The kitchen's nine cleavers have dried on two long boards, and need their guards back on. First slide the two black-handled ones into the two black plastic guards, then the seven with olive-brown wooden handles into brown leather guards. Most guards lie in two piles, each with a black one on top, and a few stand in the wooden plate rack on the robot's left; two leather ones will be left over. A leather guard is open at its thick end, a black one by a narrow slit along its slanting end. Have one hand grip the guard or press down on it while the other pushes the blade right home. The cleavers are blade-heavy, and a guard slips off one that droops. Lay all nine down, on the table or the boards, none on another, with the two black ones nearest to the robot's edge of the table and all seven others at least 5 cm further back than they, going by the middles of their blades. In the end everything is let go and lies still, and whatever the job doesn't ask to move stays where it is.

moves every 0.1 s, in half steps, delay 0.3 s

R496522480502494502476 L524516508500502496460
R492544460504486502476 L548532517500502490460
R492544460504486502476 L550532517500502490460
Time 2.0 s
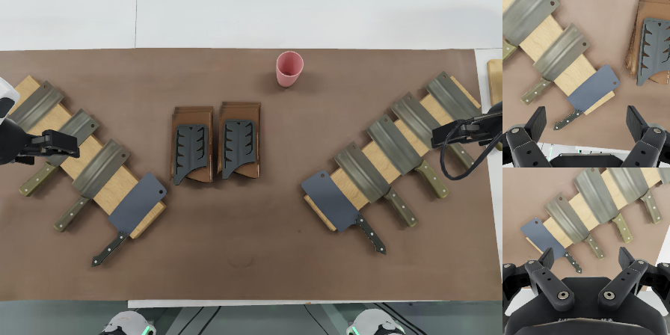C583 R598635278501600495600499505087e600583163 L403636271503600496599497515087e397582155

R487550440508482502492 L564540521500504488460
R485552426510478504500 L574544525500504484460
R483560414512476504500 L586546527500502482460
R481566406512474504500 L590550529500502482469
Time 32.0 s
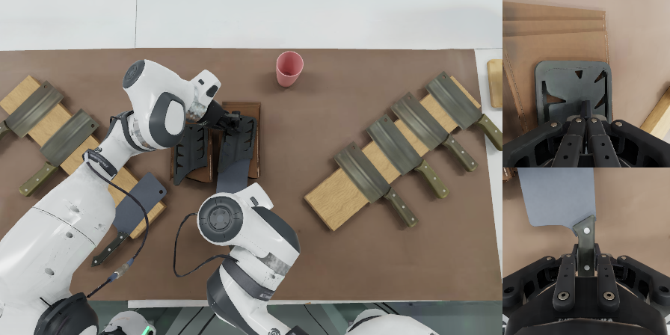C583 R490693238502600495599497484023e579589173 L490703303558581488581442500000e411613203

R504504504 L500510480494504502500
R504504504 L500510480494504502500
R504504504 L500510480494504502500
R502504504 L500510480494504502500
R502504502 L500510480494504502500
L500510480494504502500
L500510480494504502500
L500510480494504502500
L500510480494504502500
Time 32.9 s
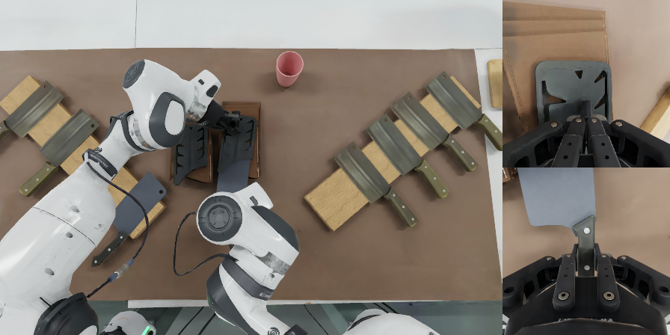C583 R490693238503600495599497484023e579590174 L490703303558581488581442500000e411613203

L500510480494504502500
L500510480494504502500
R504506518 L500510480494504502500
R504510536 L500510480494504502500
R507516560498500500490 L500510480494504502500
R505518574 L500510480494504502500
R503514560 L500510480494504502500
R501514556498494502490 L500510480494504502500
R501512550498492502490 L500510480494504502500
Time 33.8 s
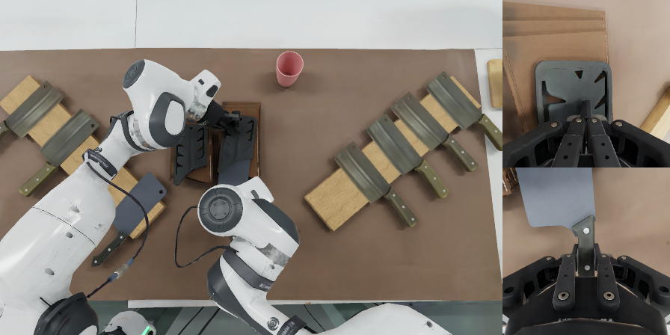C583 R491694244503600495598496482023e578591176 L490703303558581488581442500000e411613203

R500508540498492502490 L500510480494504502500
R500508538498494504490 L500510480494504502500
R498508534498494504490 L500510480494504502500
R498506526500492502490 L500510480494504502500
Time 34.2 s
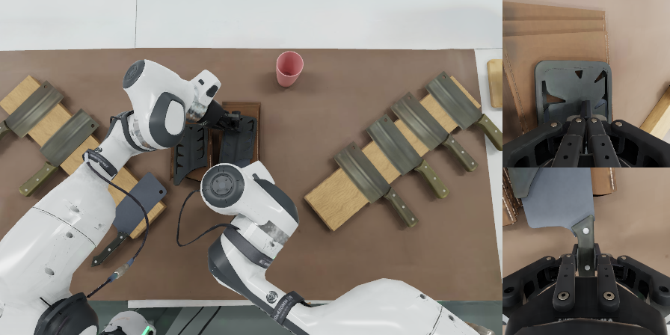C583 R491696251504600495598495482023e577594181 L490703303558581488581442500000e411613203

R500506524500492502490 L500510480494504502500
R500506522500492502490 L500510480494504502500
R500506524498494502490 L500510480494504502500
R500504518498494504490 L500510480494504502500
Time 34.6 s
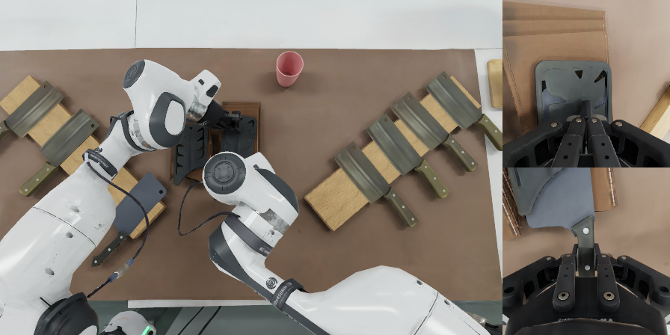C583 R492697255504600495598495482023e576596184 L490703303558581488581442500000e411613203

R500506520498494504490 L500510480494504502500
R500506522500492504490 L500510480494504502500
R502508526500492504490 L500510480494504502500
R502508524500492504490 L500510480494504502500
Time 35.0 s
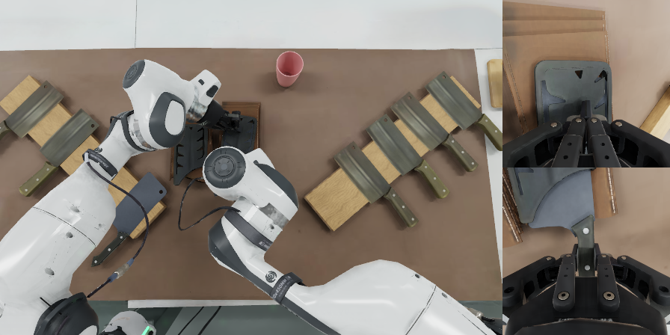C583 R492697257504600494598495482023e576597186 L490703303558581488581442500000e411613203

R502508520500494502490 L500510480494504502500
R502508518500494502490 L500510480494504502500
R502506516500492502490 L500510480494504502500
R502506514500492502490 L500510480494504502500
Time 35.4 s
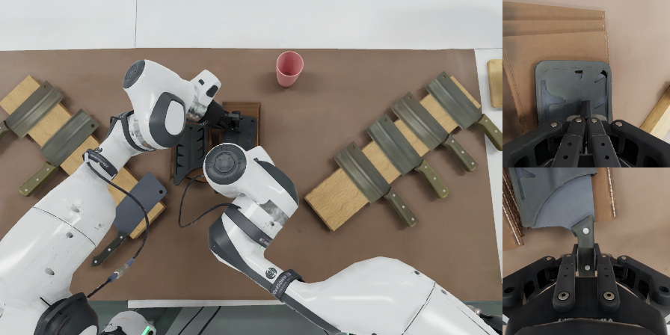C583 R492697258503600494598496482023e576598186 L490703303558581488581442500000e411613203

R502506512500492504490 L500510480494504502500
R500506512500494504490 L500510480494504502500
R500506512500494504490 L500510480494504502500
R500506512500494504490 L500510480494504502500
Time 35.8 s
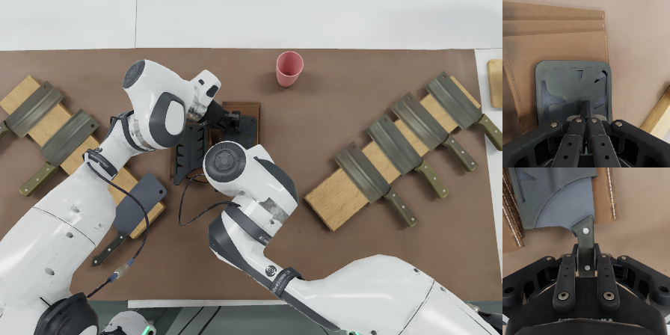C583 R492697259504600494598495482023e576598187 L490703303558581488581442500000e411613203

R500506512500494504490 L500510480494504502500
R500506512500494504490 L498510480494504502500
R500506512500494504490 L500510480494504502500
R500506510500494504490 L500510480494504502500
R500506510 L500510480494504502500
R498506510 L500510480494504502500
R498506508 L500510480494504502500
R498506508 L500510480494504502500
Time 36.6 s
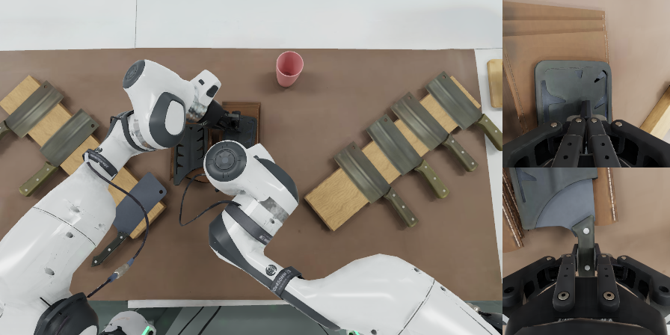C583 R492697259504600494599495484023e576598187 L490703303558581488581442500000e411613203

R498506508 L500510480494504502500
R498506508 L500510480494504502500
R498506508 L500510480494504502500
R498506508 L500510480494504502500
R498506508 L500510480494504502500
R500502504500498502490 L500496484494504502500
R500500500500500500490 L500480488496502500500
L500466492
L500452496498500500500
L488434498
L478416500500500500500
R502502502508500500490 L454408487502504504540
R502504502516500498490 L432406469504506506540
R500504502522500498490 L415412453504508510540
